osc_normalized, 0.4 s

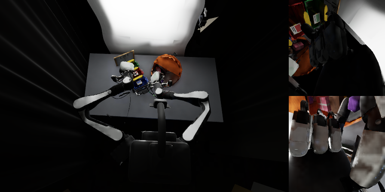R 482 -85 62, 17 -36 -92, -90 -43 0, 18, tips 32 96 74, 33 52 79, 25 75 10, 40 75 -2, 55 74 -17. L 440 190 210, 8 -38 -92, 98 20 1, 42, tips 33 -108 71, 35 -40 73, 16 -73 11, 30 -72 -4, 44 -72 -18. Camera -34 59 1192, 31 0 -95, 5 -100 2

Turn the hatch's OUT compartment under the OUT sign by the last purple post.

[0.205, 0.288, 0.001, -0.004, -0.002, 0.023, 1.00, 0.000, 0.000, 0.000, 0.000, 0.000, 0.000, 0.000, 0.000, 0.000, 0.000, 0.000, 0.000, 0.000, 0.000, 0.000, 0.000, 0.000, 0.000, 0.000, 0.000, 0.000, -0.01, 0.000, 0.000, 0.000, 0.000, 0.000, 0.000, 0.000, 0.000, 0.000, 0.000, 0.000, 0.000, 0.000, 0.000, 0.000]
